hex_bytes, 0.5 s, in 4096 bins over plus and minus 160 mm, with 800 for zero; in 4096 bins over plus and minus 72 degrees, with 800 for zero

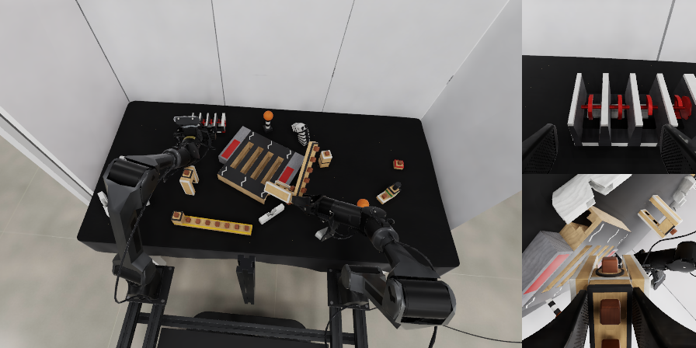R 129 792 366, -75 45 48, -65 -63 -43, 31. L -216 854 682, 0 48 88, 100 -1 0, 75. Camera 922, 2 87 50, 100 -2 0

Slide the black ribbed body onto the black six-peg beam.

800800800800800800FFF80180894B8008008003EF
